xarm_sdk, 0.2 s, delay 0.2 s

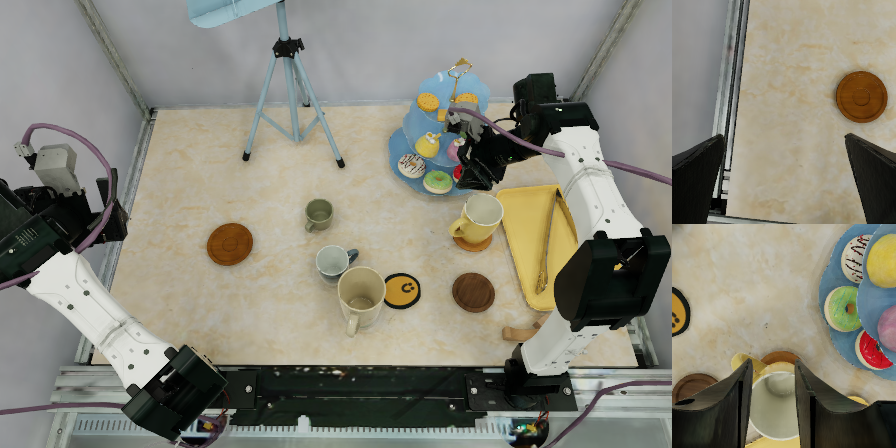R 366 -202 207, 25 65 -72, 92 -38 -2, 29. L 228 446 292, 80 7 -59, 10 -100 1, 89. Camera -160 12 950, 49 4 -87, 1 -100 -4
right.set_servo_cartesian([365.6, -202.3, 206.6, -178.2, -44.1, 66.2])
right.set_gripper_position(275)
left.set_servo_cartesian([227.5, 446.3, 291.6, 179.2, -53.9, 6.3])
left.set_gripper_position(843)

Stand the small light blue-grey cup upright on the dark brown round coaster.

right.set_servo_cartesian([347.4, -147.2, 225.1, -178.8, -47.4, 69.1])
right.set_gripper_position(292)
left.set_servo_cartesian([227.5, 446.4, 291.7, 179.3, -54.0, 6.3])
left.set_gripper_position(850)
